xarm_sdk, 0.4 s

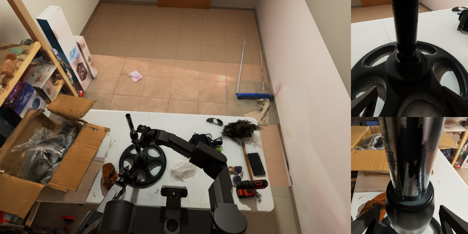R 466 243 406, 19 90 -39, 98 -20 1, 69. L 369 281 133, 88 -32 -35, -35 -94 0, 74. Camera -103 -7 1474, 56 2 -83, 6 -100 1
right.set_servo_cartesian([465.7, 242.6, 406.3, 179.0, -66.9, 79.1])
right.set_gripper_position(585)
left.set_servo_cartesian([369.5, 281.5, 132.7, -179.5, -69.2, -20.8])
left.set_gripper_position(630)

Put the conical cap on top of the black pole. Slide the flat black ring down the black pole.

right.set_servo_cartesian([458.5, 194.6, 426.5, 178.4, -68.0, 79.7])
right.set_gripper_position(611)
left.set_servo_cartesian([369.3, 281.3, 132.4, -179.4, -69.2, -20.9])
left.set_gripper_position(638)
